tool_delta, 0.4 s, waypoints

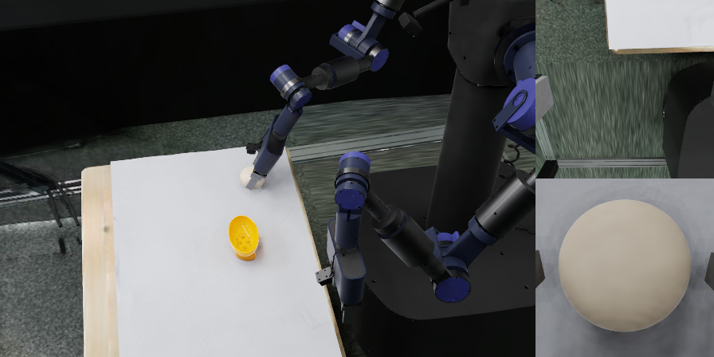R -38 1565 1662, -40 91 8, 19 0 98, 90. L 156 1374 1073, 1 100 0, -15 0 99, 90. Camera 1598, 0 69 72, 100 0 0

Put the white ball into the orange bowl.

R502501504501500500494 L500500500
